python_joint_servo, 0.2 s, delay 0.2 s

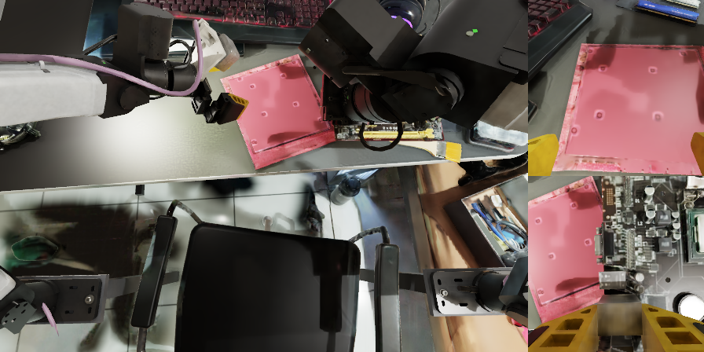R joints 52 102 89 -58 23 49, 298 -127 162, 49 -1 -87, -2 -100 0, 27. L joints -32 117 70 8 31 21, 395 58 75, 29 -78 -55, -93 -37 3, 94. Camera 60 4 550, 29 -1 -96, -2 -100 0
right.servo_j([0.906, 1.782, 1.546, -1.010, 0.403, 0.857])
right.gripper.move(0.027)
left.servo_j([-0.553, 2.042, 1.215, 0.133, 0.542, 0.361])
left.gripper.move(0.094)

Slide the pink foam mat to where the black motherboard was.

right.servo_j([0.857, 1.689, 1.510, -1.055, 0.382, 0.794])
right.gripper.move(0.000)
left.servo_j([-0.615, 2.254, 1.598, -0.147, 0.423, 0.292])
